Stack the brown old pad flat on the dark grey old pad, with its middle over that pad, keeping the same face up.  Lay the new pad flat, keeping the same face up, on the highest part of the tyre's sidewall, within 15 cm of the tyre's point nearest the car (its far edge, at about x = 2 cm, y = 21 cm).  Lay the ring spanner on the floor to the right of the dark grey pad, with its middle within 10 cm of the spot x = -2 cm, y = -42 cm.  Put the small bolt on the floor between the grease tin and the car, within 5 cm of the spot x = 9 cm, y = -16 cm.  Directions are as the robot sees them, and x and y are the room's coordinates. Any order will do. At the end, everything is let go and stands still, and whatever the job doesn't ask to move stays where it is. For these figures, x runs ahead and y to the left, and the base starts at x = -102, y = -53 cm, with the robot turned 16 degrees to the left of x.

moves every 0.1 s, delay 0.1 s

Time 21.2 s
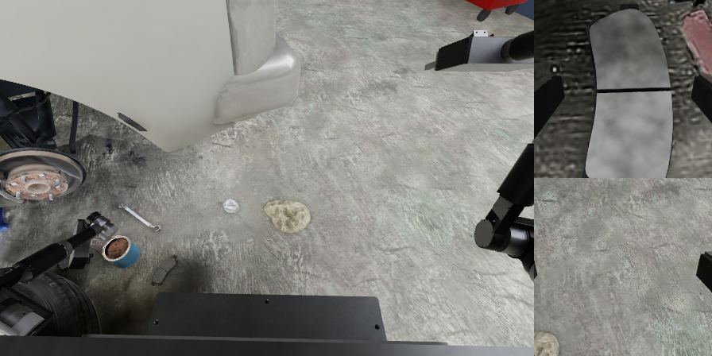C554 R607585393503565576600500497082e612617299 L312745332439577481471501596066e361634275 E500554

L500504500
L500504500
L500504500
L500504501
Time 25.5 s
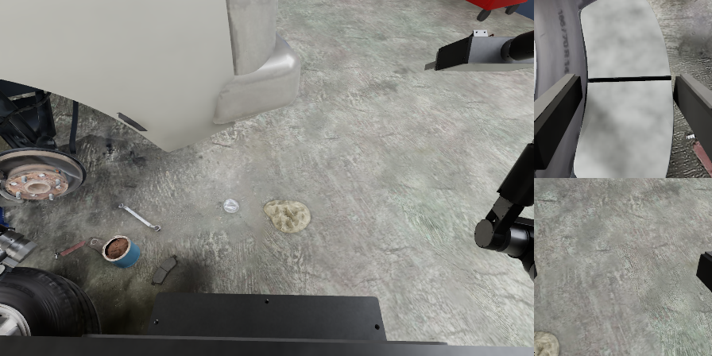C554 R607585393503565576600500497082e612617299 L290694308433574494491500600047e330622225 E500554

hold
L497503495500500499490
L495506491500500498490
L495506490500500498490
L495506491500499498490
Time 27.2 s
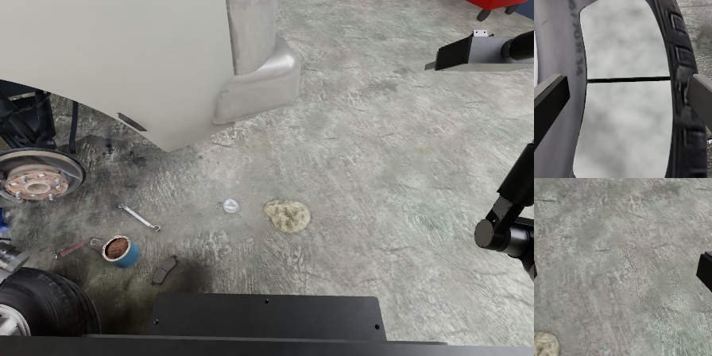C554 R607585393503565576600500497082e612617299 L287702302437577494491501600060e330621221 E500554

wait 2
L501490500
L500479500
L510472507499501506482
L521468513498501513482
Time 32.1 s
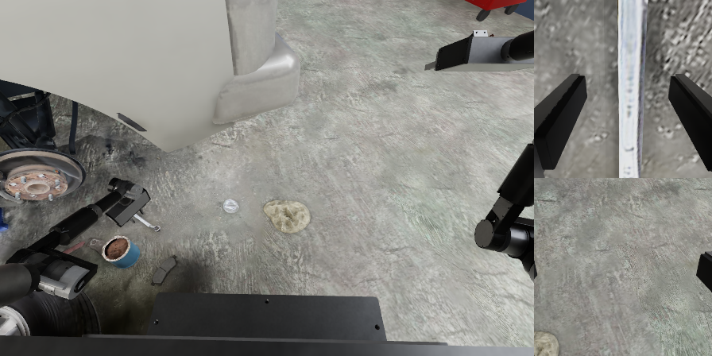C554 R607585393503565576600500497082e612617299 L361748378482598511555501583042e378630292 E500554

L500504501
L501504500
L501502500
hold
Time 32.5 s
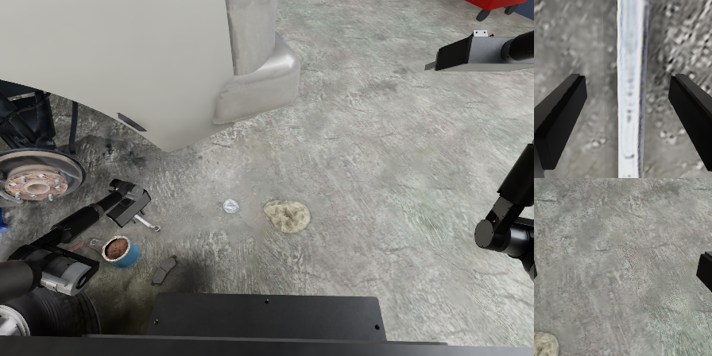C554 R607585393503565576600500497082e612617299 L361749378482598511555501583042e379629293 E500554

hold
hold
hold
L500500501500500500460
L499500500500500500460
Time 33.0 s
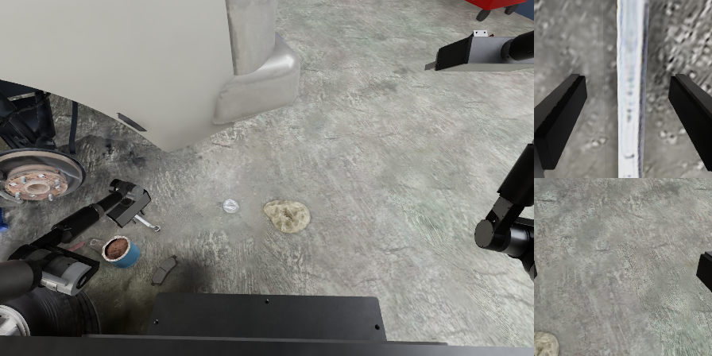C554 R607585393503565576600500497082e612617299 L361749378482598511555501583015e379629294 E500554

L500500500500500500485
L500501500500500500487
L500501500500500500487
L500500500500500500487
L500489500
L499479500
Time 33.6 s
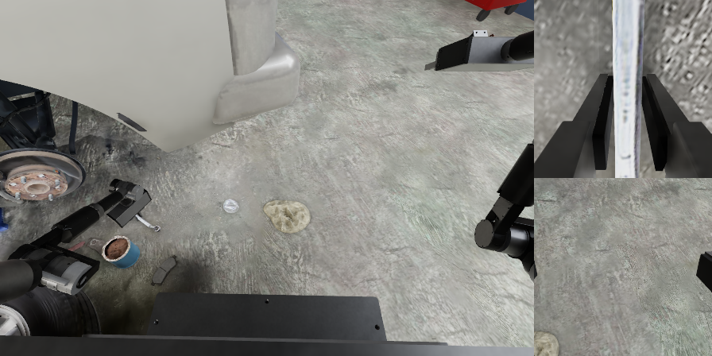C554 R607585393503565576600500497082e612617299 L363747378483598511555501583013e378630292 E500554

L509477498501501500490
L518479494500503500490
L512490496
L503499499
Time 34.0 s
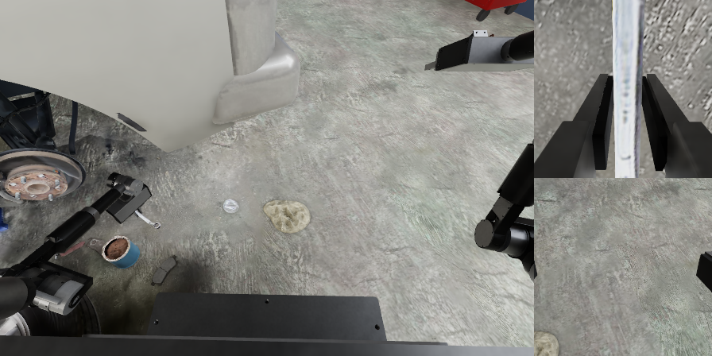C554 R607585393503565576600500497082e612617299 L367739377483598511557501582013e376634285 E500554

hold
hold
hold
L530507493499501501490e513507496
L599517477498504501490e542519485
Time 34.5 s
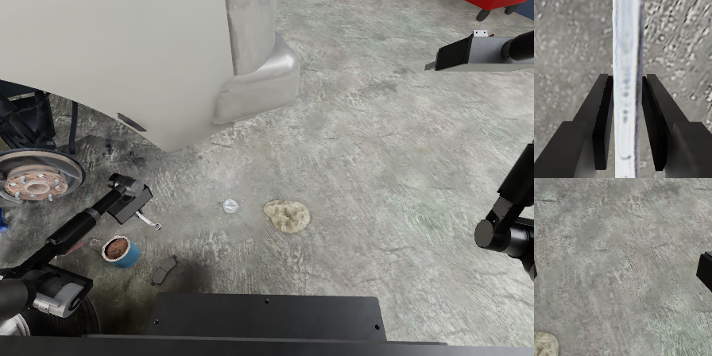C554 R607585393503565576600500497082e612617299 L369739376481597511557502582013e381636282 E500554

L651517465500506499490e563525475
L626509468501505498490e552519477
L558503483500503498490e524507489
L510501496
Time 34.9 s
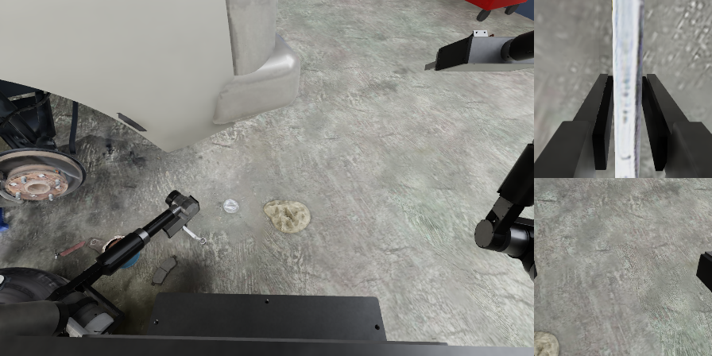C554 R608585392503565576600500496082e612617299 L417744363484598512563501578013e396642276 E500554

hold
hold
hold
L504505500
L507510500
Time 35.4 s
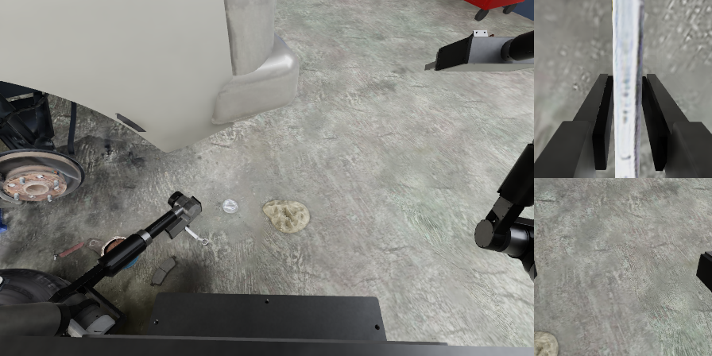C554 R609584392502565576600500497082e614616298 L417743361483598512562501579013e400641274 E500554

L506509499
L504507499
L501507500
L500506500
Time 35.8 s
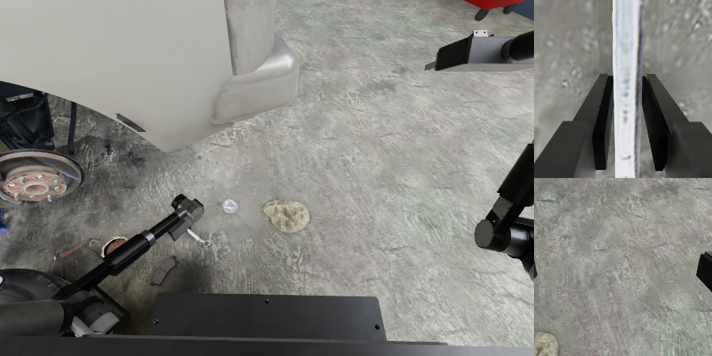C554 R609584392502565576600500497082e614616298 L419747361483598511562502579013e401640275 E500554

L500505500
L500503500500499500514
L500501500500500500513
hold
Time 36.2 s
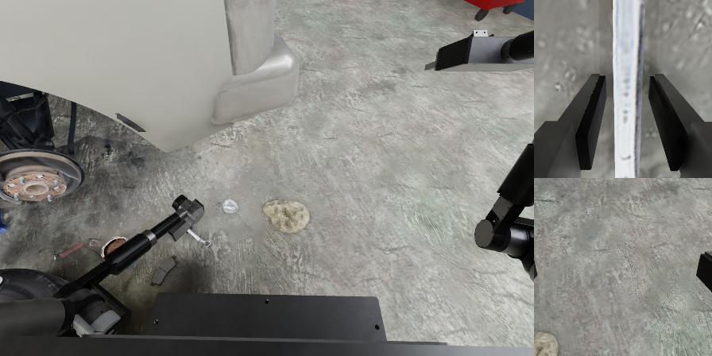C554 R609584392502565576600500497082e614616298 L419748361483598512562501579027e402640275 E500554

hold
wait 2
L500489500
L501478500
L488472499501507500505
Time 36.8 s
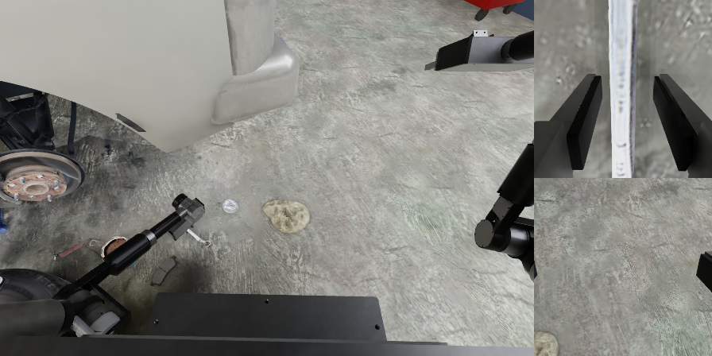C554 R609584392502565576600500497082e614616298 L421742362483598513562500579026e399641273 E500554

L475470497501514501505
L470470496502515501500
L468470497502515501500
L469469497502515502500
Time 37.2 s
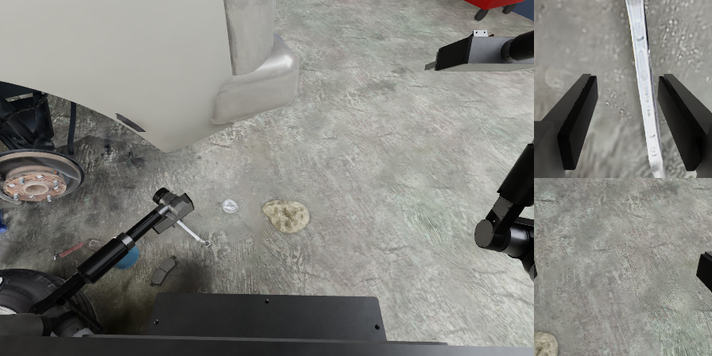C554 R609584392502565576600500497082e614616298 L409729361486597518578500563031e386642266 E500554

L469469496502515502500
L469470495501515501500
L469469496502515501500e455488490
L468469497502515501500
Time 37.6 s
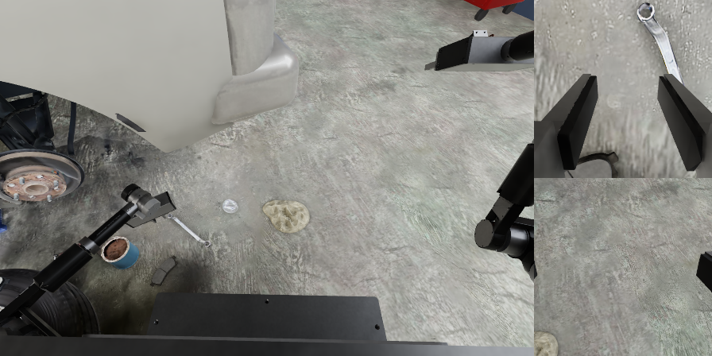C554 R609584392502565576600500497082e614616298 L396715360489597523590500543031e369639261 E500554

L468470496501516501500
L481483498501508501500
L494496500
hold
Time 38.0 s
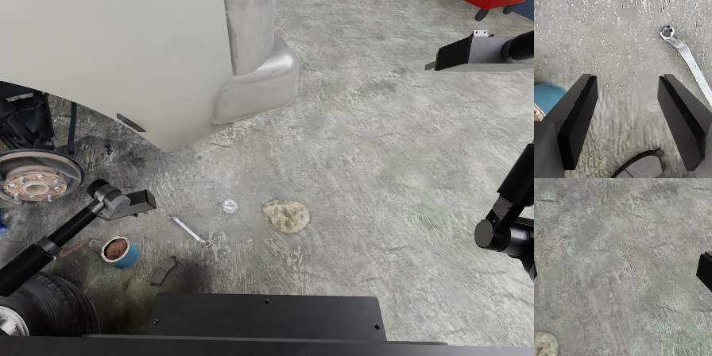C554 R609584392502565576600500498082e614616298 L387707359491596526595501530031e356635259 E500554

hold
hold
L497503499e499500500
L488509500498502500500e497499500
L475517499496503501500e495497500
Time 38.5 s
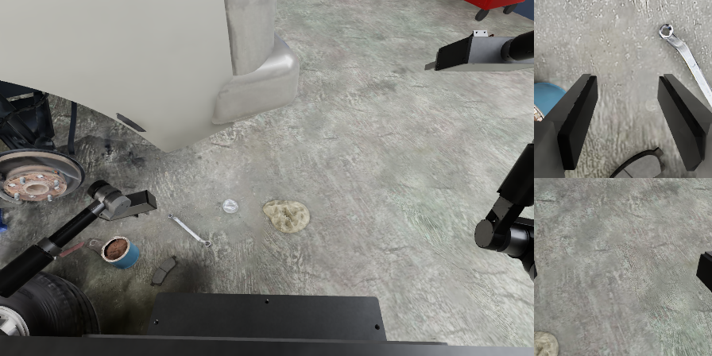C554 R609584392502565576600500497082e614616298 L386709359492597525596501528031e356634259 E500554

L463522499496504501500e493496500
L453527497495504501500e491495499
L443530494494504500500e489494500
L436531491495504500500e488493499
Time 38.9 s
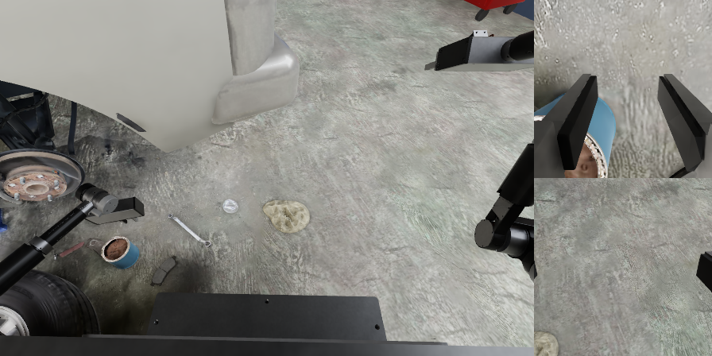C554 R609584392502565576600500497082e614616298 L367721357493598517598503521031e352632258 E500554

L430530488496503499500e488492498
L426528484497502498500e487492499
L424524482498501498500e487491499
L425521479e488491499
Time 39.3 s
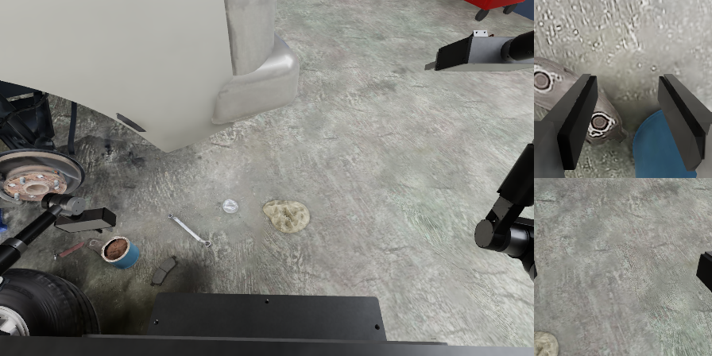C554 R609584392502565576600500497082e614616298 L337733352496599513599502516031e347629258 E500554

L430517478501499499500e488492498
L435515476502499499500e489492497
L441511475502498500500e490493498
L449507477503498501500e492494498
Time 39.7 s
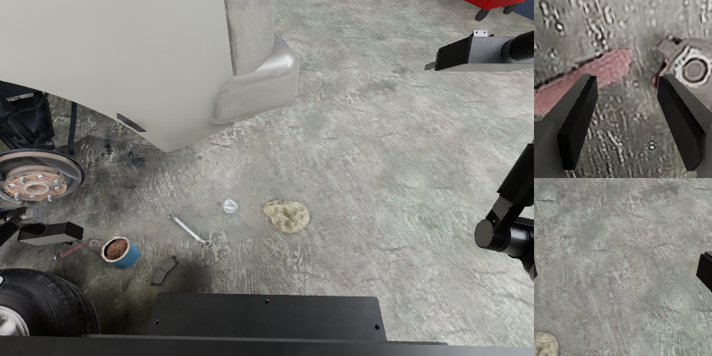C554 R609584392502565576600500497082e614616298 L308739342498599515599500517031e343625258 E500554

L459506480503498501500e494495498
L470505484e495496500
L483502491e497497501
L494501496e499500499
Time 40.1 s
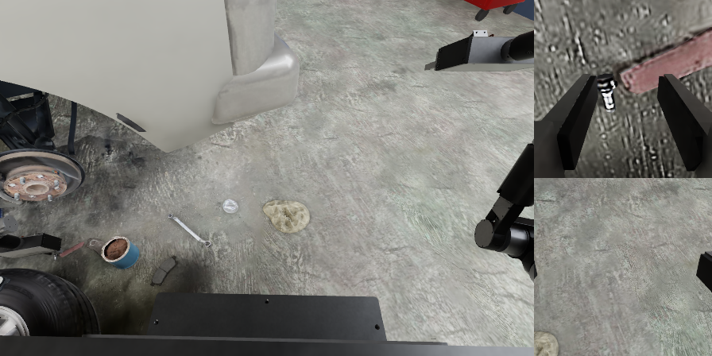C554 R609584392502565576600500498082e614616298 L295741336497598518598500518031e340624257 E500554

hold
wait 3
L499502500
L498504498499500500500
L498505498
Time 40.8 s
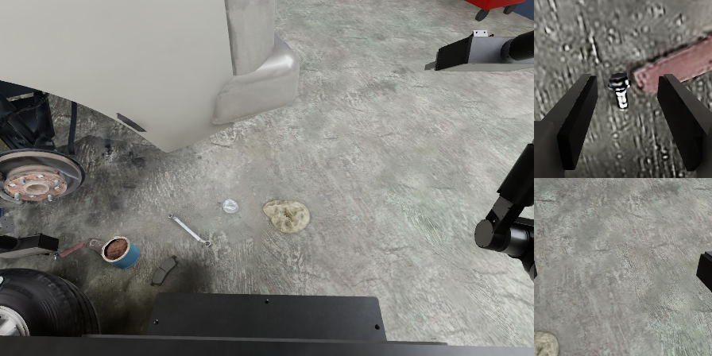C554 R607585393503565576600500497082e612617299 L291743339496598518598501518031e337624261 E500554

L499505499499499500500
L499504499
L499503500499500500500
L499503499
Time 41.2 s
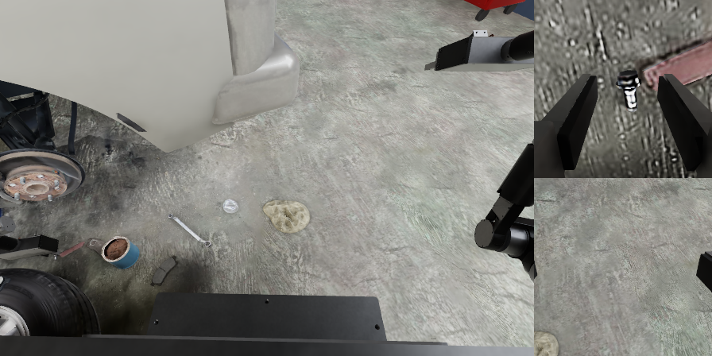C554 R607585393503565576600500497082e612617299 L290745338496599516598501518031e338624264 E500554

L499503500499500499500
L499502500e501497510
L500502502
L501504501
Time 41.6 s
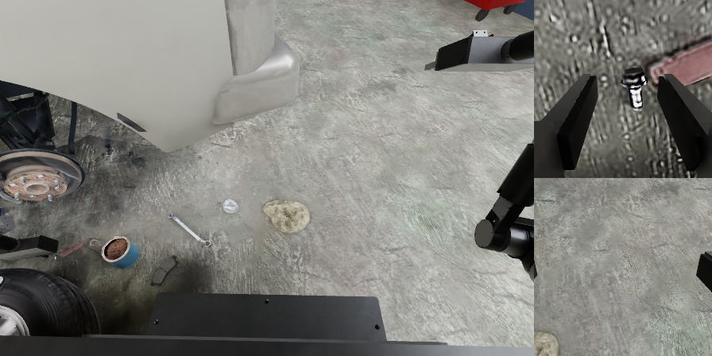C554 R607585393503565576600500497082e612617299 L290746338497599515598500518031e339623267 E500554

L500504500
L500504500
L501504501
L501504501
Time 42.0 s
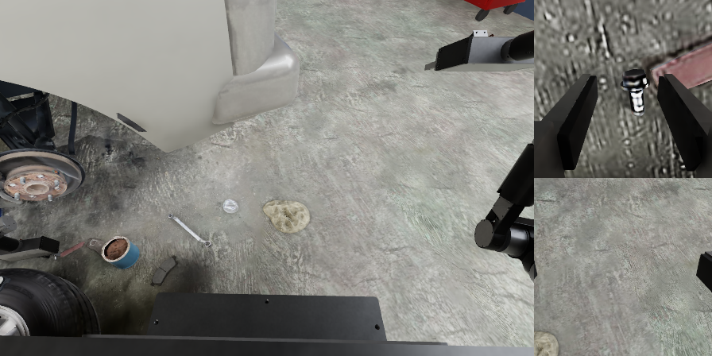C554 R607585393503565576600500497082e612617299 L290747338497599515598500518031e339623269 E500554

L500502500
hold
hold
hold
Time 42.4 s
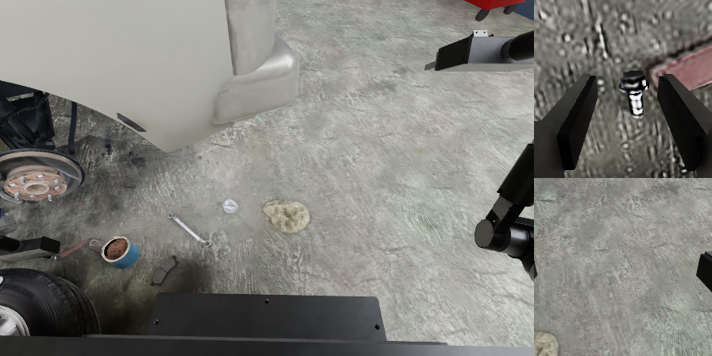C554 R607585393503565576600500497082e612617299 L290748338497599515598500518031e340622270 E500554

hold
L500501500500500500469
L500501500500500500469
L501500501500500500485
L500500500500500500485
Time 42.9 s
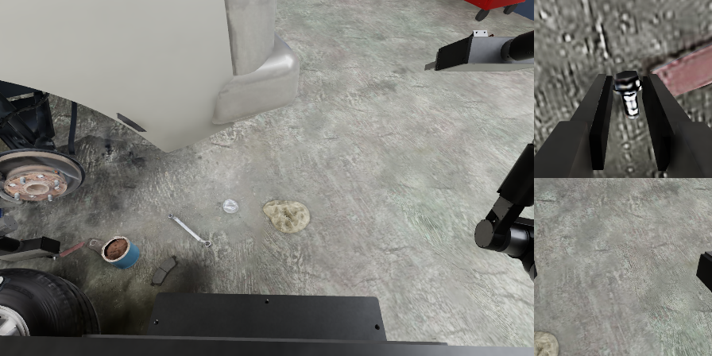C554 R607585393503565576600500497082e612617299 L290748338497599515598500518015e340622270 E500554

L500501500500500500485
L500489500
L500478500
L510474505500495501490
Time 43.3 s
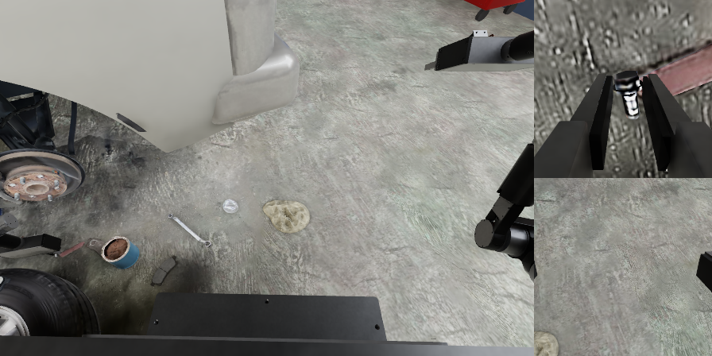C554 R607585393503565576600500497082e612617299 L292743339497599516598500518015e339624265 E500554

L520474507499489501490
L523473509500488500490
L524473511501488500490
L514485506500494500490
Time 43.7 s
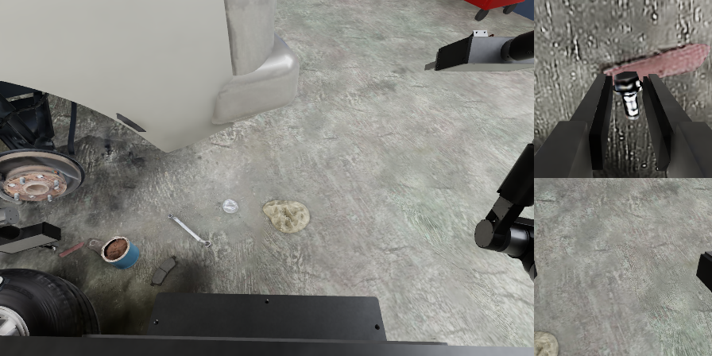C554 R609584392502565576600500497082e614616298 L302729340493599514593501537015e340624253 E500554

L504498501
hold
hold
hold
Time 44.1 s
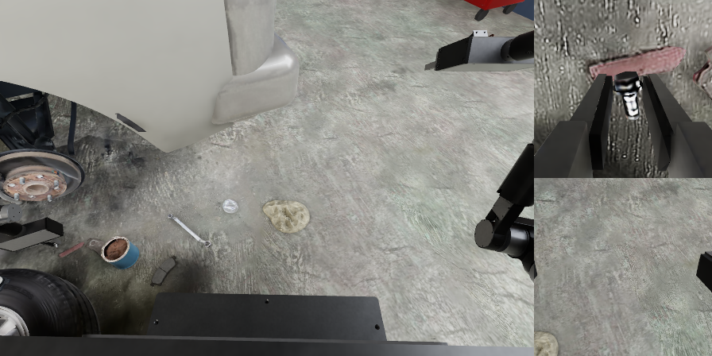C554 R609584392502565576600500497082e614616298 L303728340493599514593501538015e342626252 E500554

L505504502500498500490e504504501
L519512508500495500490e515511507
L538520516500491500490e529518513
L555524524500488500490e540522519
L567522531501488500490e548522523
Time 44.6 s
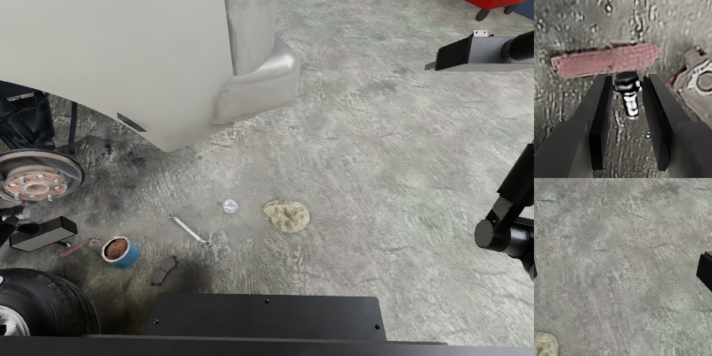C554 R607585393503565576600500497082e612617299 L315738348491599513587502549015e349633259 E500554

L570516535502488501490e550519524
L568510535502489501490e547514523
L557505530502492500490e539509520
L537502520502496500490e525505511
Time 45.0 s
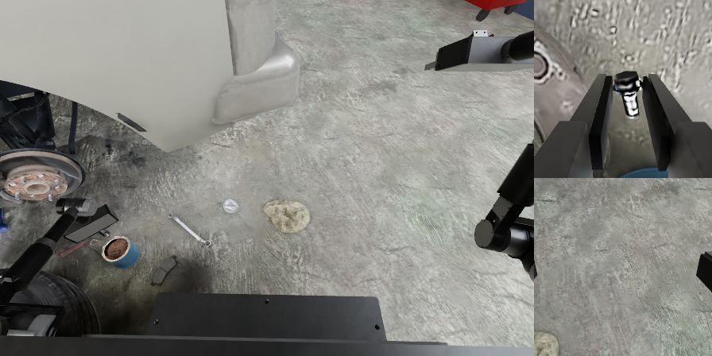C554 R607585393503565576600500497082e612617299 L343743361487598514578502563015e366639266 E500554

L515500508e510502503
L503500501
hold
hold
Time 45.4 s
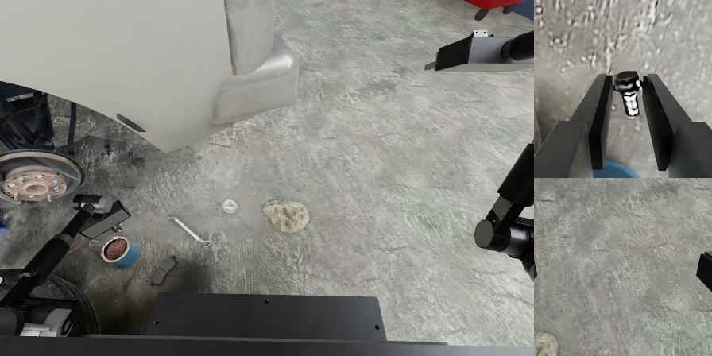C554 R609584392502565576600500497082e614616298 L349741360487598514577501564015e374638267 E500554

hold
L501505503499500498490
L503510506498500497490
L502509506498500498490
L501507504
L500506502
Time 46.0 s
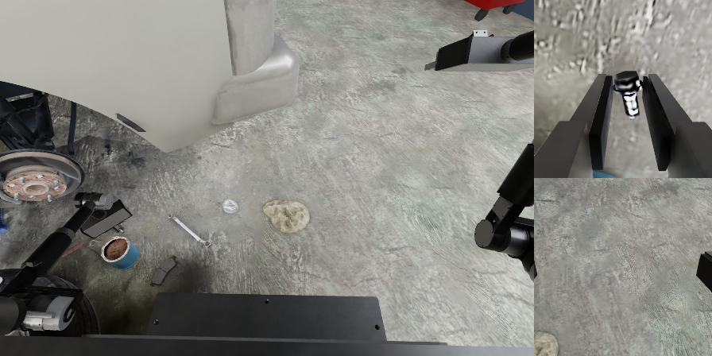C554 R609584392502565576600500497082e614616298 L349745361489599511576501565015e374637272 E500554

L501506501
L501505501
L500503500500500500514
L500501500500500500513
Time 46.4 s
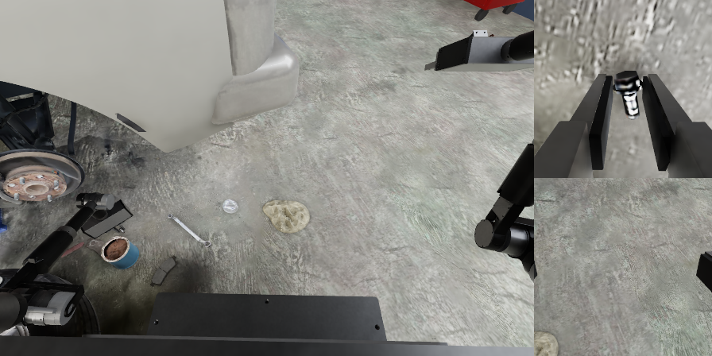C554 R609584392502565576600500497082e614616298 L349747362489599512576501565023e374636273 E500554

hold
hold
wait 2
L500489500
L500478500
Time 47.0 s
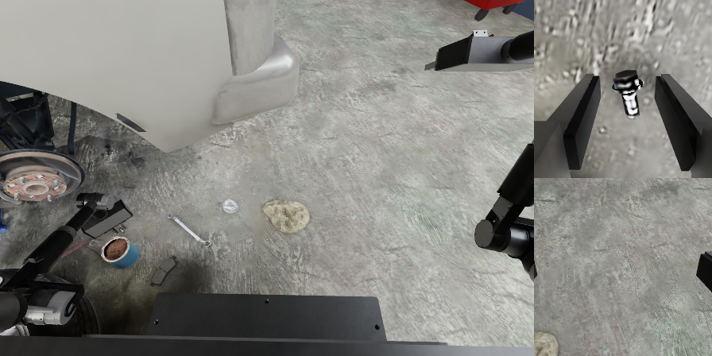C554 R609584392502565576600500497082e614616298 L350745362490599512577501564028e374637271 E500554

L497477490503498502540
L494478481506496505540
L497489487504498504518
L500499494
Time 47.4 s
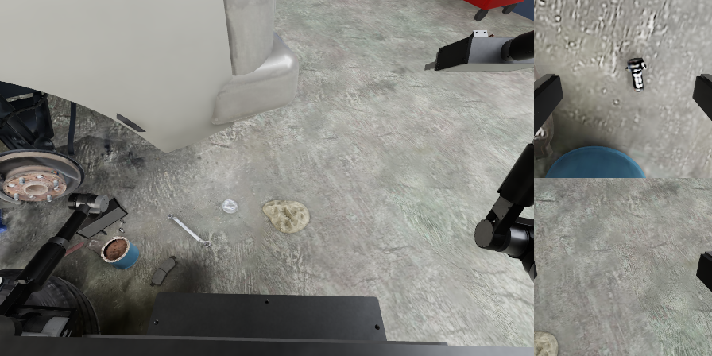C554 R609584392502565576600500498082e614616298 L347737357484597516574501567070e374640261 E500554

hold
hold
hold
L483507486498490498500e496499499
L455517461496472495500e489497498
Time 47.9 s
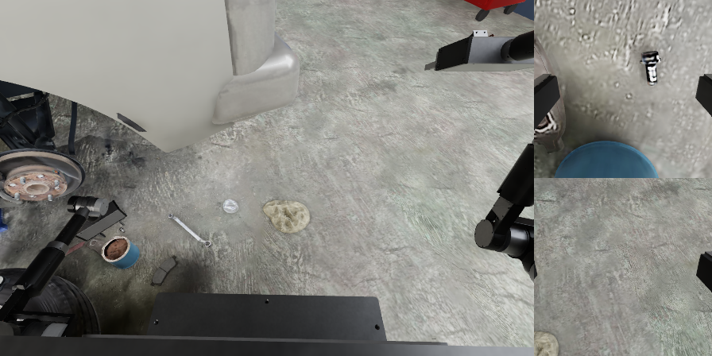C554 R607585393503565576600500497082e612617299 L344739358485598515571500571071e370642262 E500554

L451517457496470495500e488497497
L476507479498486498500e494498499
L494501496
hold
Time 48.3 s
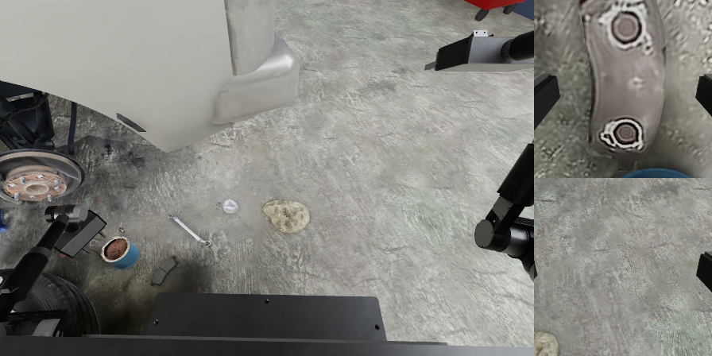C554 R609584392502565576600500498082e614616298 L332742344486599507549501587071e370640258 E500554

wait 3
L500502500
L500504500
L501505500
L501505500
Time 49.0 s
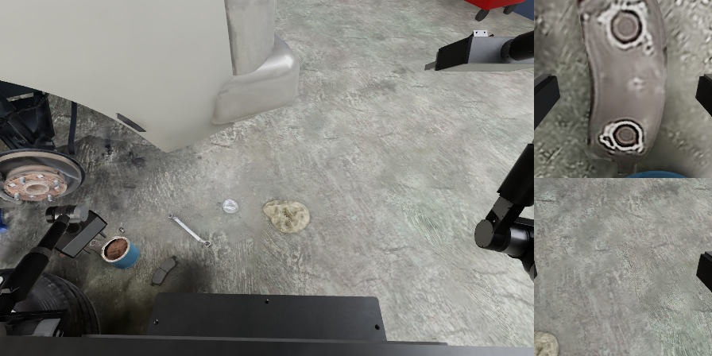C554 R607585393503565576600500497082e612617299 L330744347486599507549501587071e367641261 E500554

L501504500
L501504500
L500503500
L500503500
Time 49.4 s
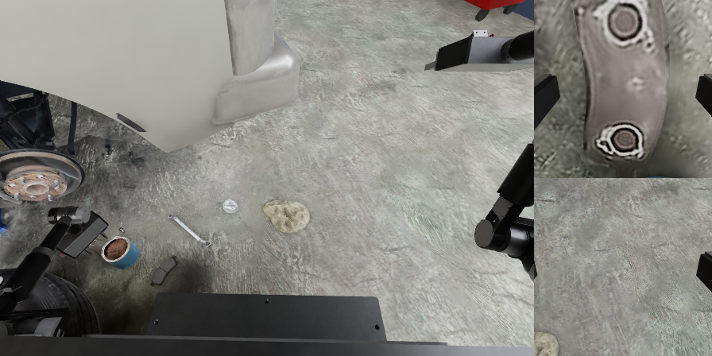C554 R607585393503565576600500497082e612617299 L331746347486599507549501587071e368641262 E500554

L500504500
L500504500
L500504500
L500504500
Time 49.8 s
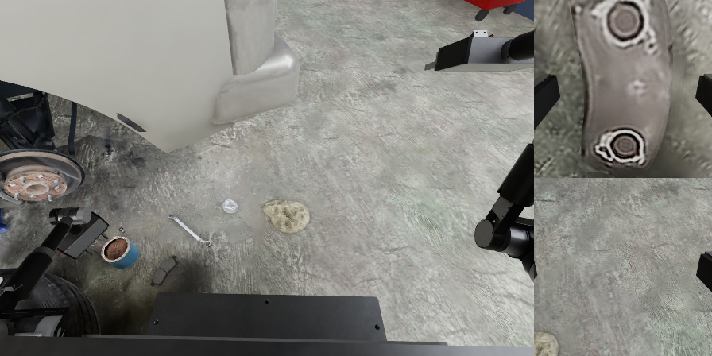C554 R607585393503565576600500497082e612617299 L331747347486599507549501587071e368641262 E500554

L500504500
L501503500
hold
hold
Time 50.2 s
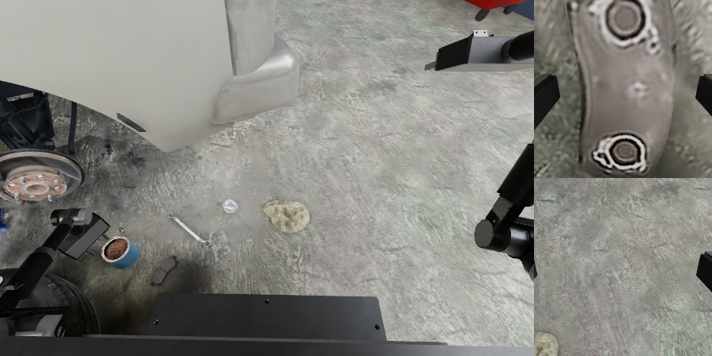C554 R607585393503565576600500497082e612617299 L331748347486599507549501587071e368641263 E500554

hold
hold
L500500501499500500460
L500500500499500500460
L500500501500500500460
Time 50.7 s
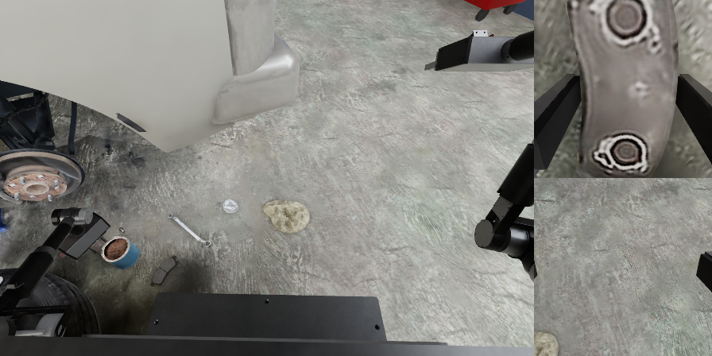C554 R607585393503565576600500497082e612617299 L331748347486599506549502587046e368641263 E500554

L500501500500500500460
L500500500500500500460
L500489500
L499478500
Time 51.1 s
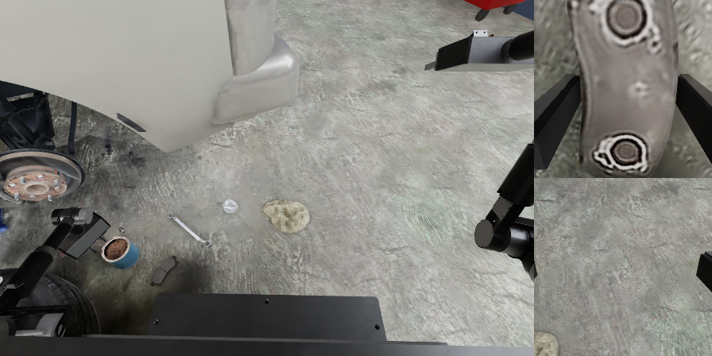C554 R607585393503565576600500497082e612617299 L331747347486599506550502587046e367641262 E500554

L491465496501507501490
L483455492502515503490
L478452490503517505490
L479453488503516504490
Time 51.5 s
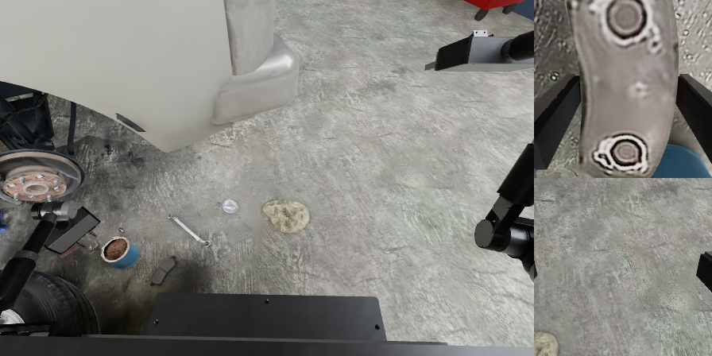C554 R609584392502565576600500497082e614616298 L329727343485598512564501577046e365640251 E500554

L488474493502509502490
L495495497
hold
hold
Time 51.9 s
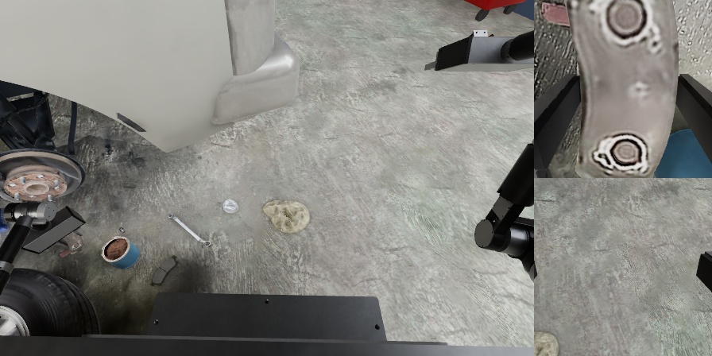C554 R607585393503565576600500497082e612617299 L322722343484598515570501571046e357640246 E500554

hold
hold
L516497502499506500490e501501499
L555490503496521499490e501502496
L596485497492536497490e502503493
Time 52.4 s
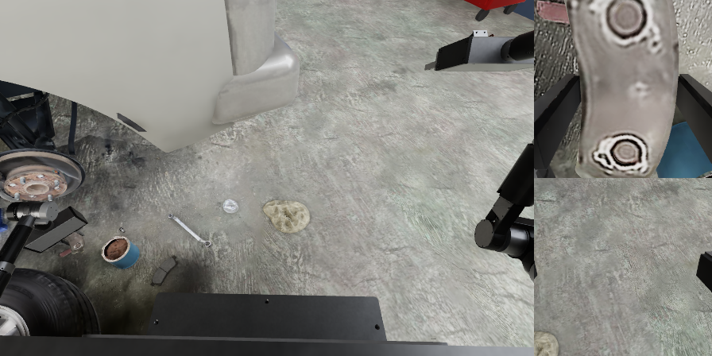C554 R607585393503565576600500497082e612617299 L332719344486598514580503560046e358641245 E500554

L618482485491544496490e503504492
L609481476493541495490e503504491
L572486478496527496490e502503493
L528496490498510499490e501502497
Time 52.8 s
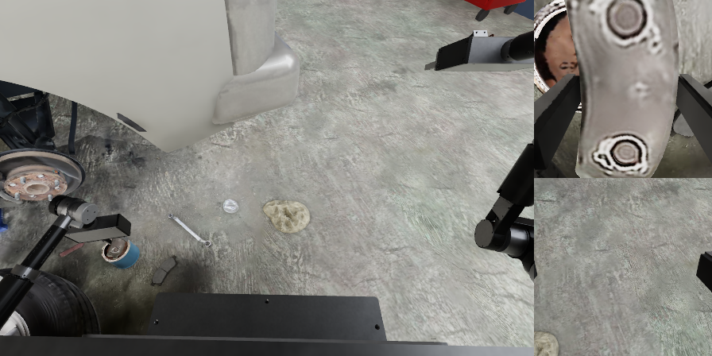C554 R607585393503565576600500497082e612617299 L375712335499600508600500508046e359642243 E500554

L504501497
hold
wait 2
L507509500501505500490e499500498
L523531496501518500490e498500496
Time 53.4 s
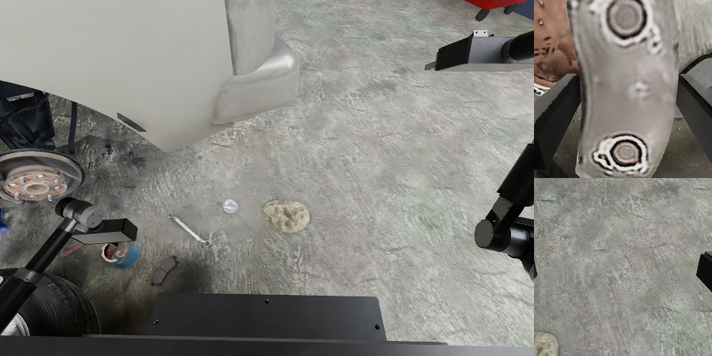C554 R607585393503565576600500497082e612617299 L377713335499600508600501504046e358642242 E500554

L540552487501531500490e497500494
L549563475501538500490e497500491
L546559469501535499490e497500492
L531539474500523499490e498500494
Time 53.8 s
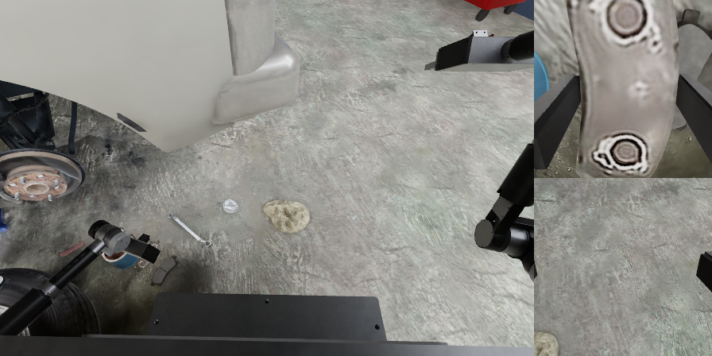C554 R607585393503565576600500497082e612617299 L396737326505599510589500454046e357642240 E500554

L512516487500509500490e499500498
L501502498
hold
hold
